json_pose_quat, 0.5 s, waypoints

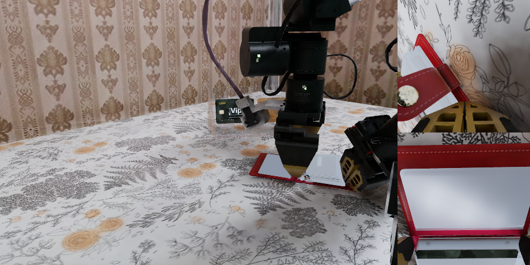R 250 62 24, -1 -1 -100, 42 -91 1, 93. L 162 57 13, 58 -23 -78, -72 30 -62, 0. Camera -8 536 228, 69 -65 -30, -69 -73 0
{"right": {"position": [0.250, 0.062, 0.024], "rotation": [0.004, 0.976, 0.217, -0.004], "gripper": 0.093}, "left": {"position": [0.162, 0.057, 0.013], "rotation": [0.189, -0.527, 0.783, -0.272], "gripper": 0.000}}

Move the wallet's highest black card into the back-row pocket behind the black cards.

{"right": {"position": [0.250, 0.062, 0.023], "rotation": [0.004, 0.977, 0.212, -0.005], "gripper": 0.087}, "left": {"position": [0.160, 0.061, 0.010], "rotation": [0.187, -0.525, 0.788, -0.260]}}
